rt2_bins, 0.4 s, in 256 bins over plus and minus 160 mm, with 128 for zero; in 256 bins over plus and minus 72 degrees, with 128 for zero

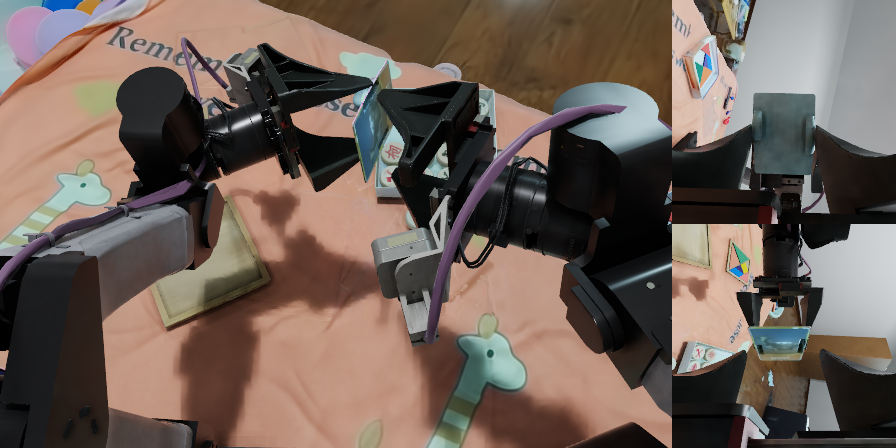R 274 -8 284, 42 87 -26, 30 13 94, 86. L 323 23 259, 41 -91 -1, 31 13 94, 69. Camera -3 3 718, 42 8 -91, 3 -100 -8

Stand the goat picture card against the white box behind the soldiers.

0 128 128 128 128 127 128 1 128 128 128 128 128 128 72
